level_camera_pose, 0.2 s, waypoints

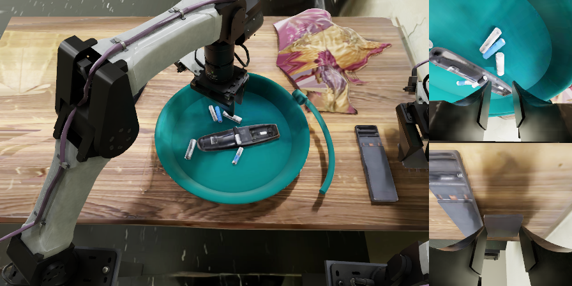R 429 557 236, -3 100 -5, 100 3 -3, 52. L 30 534 356, 0 100 0, 53 0 85, 34. Camera 599, -2 90 44, 100 2 0
R607639309497600495600503497052 L508634339500600500553500585034

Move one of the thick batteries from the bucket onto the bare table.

R608639308499600494600501498011
